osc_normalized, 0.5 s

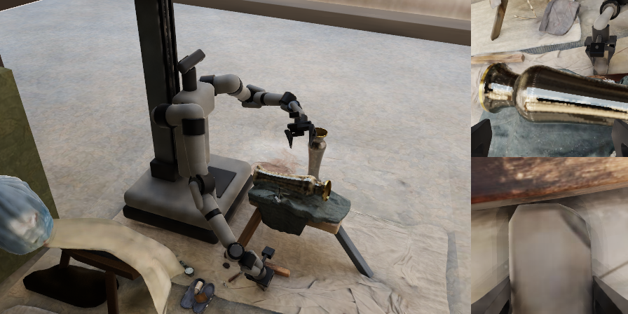R 484 -322 17, 7 41 -91, 99 -14 2, 49. L 500 62 442, 25 -85 -46, -95 -11 -30, 79. Base. Camera 799 -1383 1372, -31 76 -56, 93 38 0

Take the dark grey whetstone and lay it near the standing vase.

[-0.001, 0.031, 0.002, 0.017, 0.006, 0.011, 0.82, 0.000, 0.000, 0.000, 0.000, 0.000, 0.000, -0.77, 0.000, 0.000, 0.000]
